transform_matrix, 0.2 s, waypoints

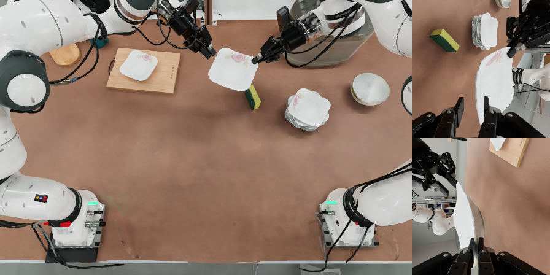R 476 -162 311, -36 85 -39, 15 -36 -92, 8. L 498 1 326, -44 -68 -59, -31 -50 81, 32. Camera -92 7 1032, 36 1 -93, 0 -100 -1
right matrix: 0.919 0.152 -0.364 0.476 0.395 -0.356 0.847 -0.162 -0.001 -0.922 -0.387 0.311; gripper: 0.008
left matrix: 0.844 -0.310 -0.437 0.498 -0.536 -0.499 -0.681 0.001 -0.006 0.809 -0.587 0.326; gripper: 0.032

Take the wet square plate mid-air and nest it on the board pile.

right matrix: 0.920 0.151 -0.362 0.474 0.392 -0.358 0.848 -0.163 -0.002 -0.922 -0.388 0.309; gripper: 0.000
